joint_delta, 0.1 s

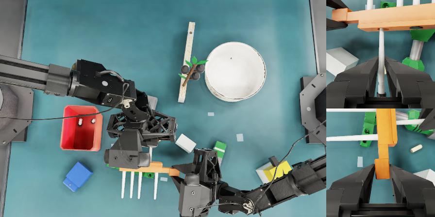R joints 37 20 25 -72 39 95, -171 -23 68, 26 71 -66, 96 -13 24, 18. L joints -3 14 16 -27 51 109, -100 39 86, -37 -17 -91, 8 97 -21, 5. Camera -158 7 791, 20 0 -98, 1 -100 0

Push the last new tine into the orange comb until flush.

R498500500501503502486 L498502502498503499495
